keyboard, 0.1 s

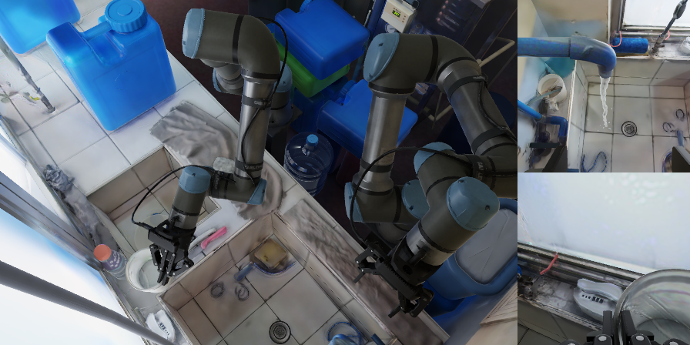R -255 1111 232, -34 61 -71, -88 5 46, 10. L 239 848 141, -35 87 -34, -68 2 74, 87. Camera 1284, 0 89 45, 100 0 0

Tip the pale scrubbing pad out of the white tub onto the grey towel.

R> a7 f8 s6 x10
